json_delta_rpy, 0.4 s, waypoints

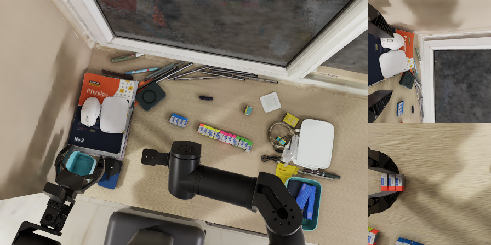R 379 -72 16, 0 0 -100, 100 7 0, 33. L 363 225 146, 95 -15 -26, -16 -99 2, 94. Camera 360 -81 1178, 13 3 -99, 19 -98 0

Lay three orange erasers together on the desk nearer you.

{"right": {"position": {"x": -0.8, "y": 0.0, "z": -0.8}, "grip": 0.49}}
